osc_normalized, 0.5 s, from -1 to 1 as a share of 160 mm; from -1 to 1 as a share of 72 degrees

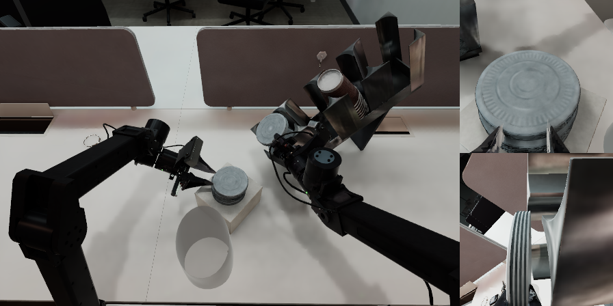R 424 -120 220, 92 35 -16, 11 -63 -77, 11. L 349 63 146, -14 -90 -41, -99 15 0, 35. Camera -16 -3 733, 61 2 -80, 1 -100 -1

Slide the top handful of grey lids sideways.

[0.090, -0.206, -0.305, -0.001, 0.002, -0.002, 1.00, -0.019, -0.129, 0.001, 0.000, 0.000, 0.000, 0.23]
